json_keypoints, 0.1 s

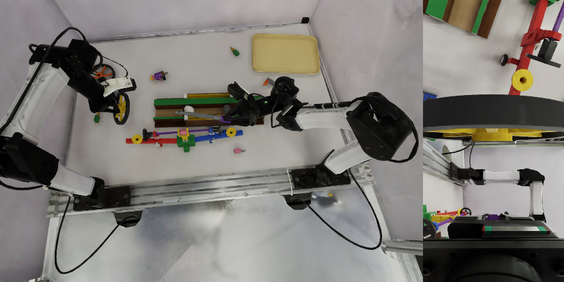R 172 -64 228, -25 97 -1, 1 1 100, 21. L 258 292 211, -3 -24 -97, -95 -30 10, 26. Camera -145 5 885, 36 -2 -93, -9 -100 -2
{"right": {"points": [202.5, -180.0, 228.6, 172.2, -64.1, 207.6, 172.5, -63.8, 248.2]}, "left": {"points": [261.4, 319.8, 327.6, 235.9, 284.7, 213.4, 279.7, 298.5, 208.7]}}

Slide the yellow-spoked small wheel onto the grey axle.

{"right": {"points": [201.5, -180.7, 229.1, 171.3, -64.5, 218.8, 171.4, -64.5, 238.8]}, "left": {"points": [256.7, 265.8, 359.1, 235.2, 196.3, 263.2, 255.0, 196.3, 260.8]}}
